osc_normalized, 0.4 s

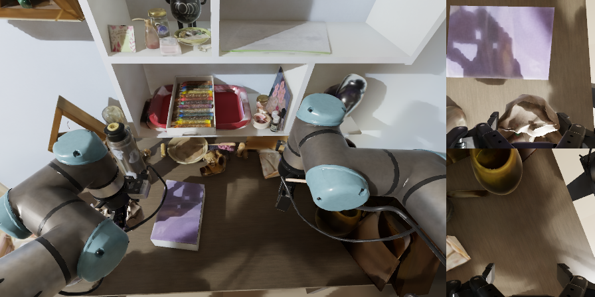R 363 -201 201, 0 0 -100, -92 38 0, 87. L 347 237 137, 0 0 -100, -100 9 0, 83. Camera 77 -8 742, 65 -5 -76, -5 -100 2

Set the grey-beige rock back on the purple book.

[0.000, 0.000, 0.000, 0.000, 0.000, 0.000, -1.00, 0.071, -0.160, -0.022, 0.000, 0.000, 0.000, 0.02]
